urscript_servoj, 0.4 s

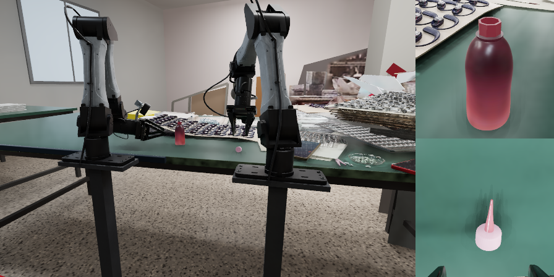R joints 20 113 81 -76 -8 23, 262 -126 66, -34 2 -94, -6 -100 0, 42. L joints 22 103 23 10 79 69, 262 177 56, 43 -89 -18, -90 -44 1, 73. Camera -548 -216 227, 94 24 -22, 25 -97 0
servoj([0.3577, 1.9796, 1.4205, -1.3348, -0.1397, 0.3953]) # right
rq_move(145) # right
servoj([0.3866, 1.7983, 0.3970, 0.1776, 1.3768, 1.2110]) # left
rq_move(64) # left

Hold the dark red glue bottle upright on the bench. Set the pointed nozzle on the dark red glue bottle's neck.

servoj([0.3580, 1.9819, 1.4241, -1.3474, -0.1405, 0.3950]) # right
rq_move(147) # right
servoj([0.3887, 1.8023, 0.3970, 0.1624, 1.3812, 1.2162]) # left
rq_move(66) # left
